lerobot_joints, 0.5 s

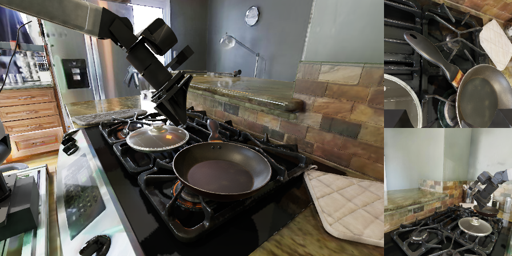R joints -10 98 80 -33 15 -21, 406 -135 147, 56 -37 -75, -4 -91 42, 37. Camera 167 -536 307, 53 77 -36, 82 -57 1
{"j1.pos": -10.4, "j2.pos": 97.6, "j3.pos": 80.5, "j4.pos": -33.4, "j5.pos": 15.2, "j6.pos": -21.4, "grip.pos": 50}

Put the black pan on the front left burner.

{"j1.pos": -12.0, "j2.pos": 99.1, "j3.pos": 82.9, "j4.pos": -33.6, "j5.pos": 15.2, "j6.pos": -24.4, "grip.pos": 51}
